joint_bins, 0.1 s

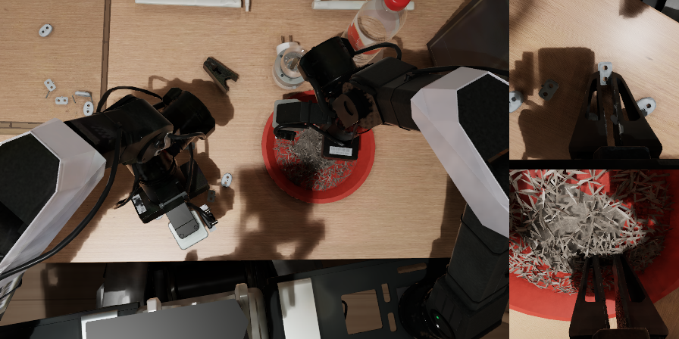R joints 22 115 -54 23 -1 -55, 275 -224 15, -1 1 -100, 97 -24 -1, 11. L joints -49 135 -86 44 -21 111, 179 16 19, -47 -19 -87, -37 93 0, 8. Camera 149 -19 850, 10 -9 -99, -14 -99 8

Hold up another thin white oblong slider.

128 127 128 128 128 128 16 128 128 128 128 128 128 8
